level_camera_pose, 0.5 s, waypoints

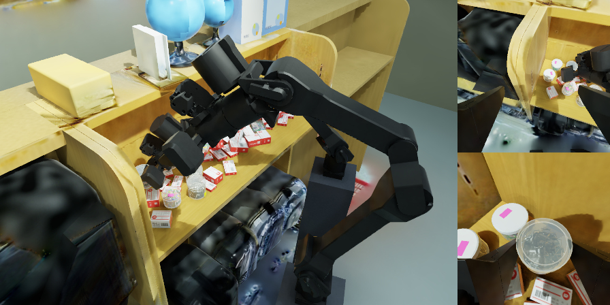R -251 633 748, -76 64 6, 8 0 100, 52. L -95 352 491, -72 64 27, 35 1 94, 86. Camera 697, 0 60 80, 100 0 0
R437658437424564506508500600052 L476588373428564527535501594086

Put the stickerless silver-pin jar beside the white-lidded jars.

R435660436424564507509500600047 L476588373428564526535501594086
